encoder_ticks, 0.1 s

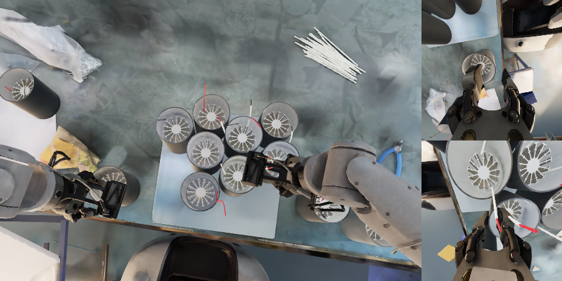R joints -26 -35 15 -112 -27 -29 66, 344 -130 144, 3 35 -94, 100 -7 0, 16. L joints 38 0 -20 -132 42 -46 -39, 221 254 184, -3 -33 -94, -100 10 0, 40. Camera 239 7 928, 21 3 -98, 16 -99 0
1747,1646,2221,773,1740,1723,2794,16,2482,2045,1818,540,2526,1520,1607,40

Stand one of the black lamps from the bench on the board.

1748,1621,2215,789,1740,1731,2805,0,2502,2028,1839,562,2578,1534,1637,40
